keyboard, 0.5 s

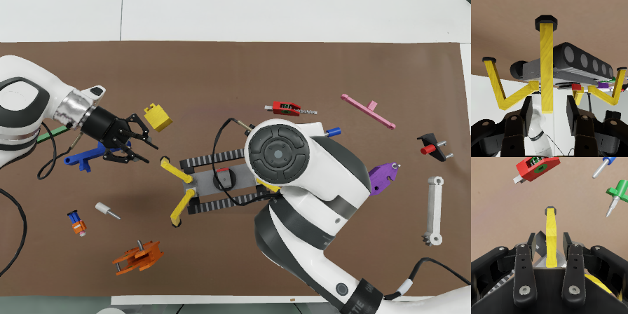R 96 604 102, 13 97 21, 82 1 -58, 40. L -227 640 84, 74 49 -46, 54 -2 84, 40. Camera 748, 0 99 11, 100 0 0

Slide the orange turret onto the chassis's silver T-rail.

R> d9 r39 s42 i4 q1 l5 x1 L> a13 r11 s5 k1 q4 j9 x1
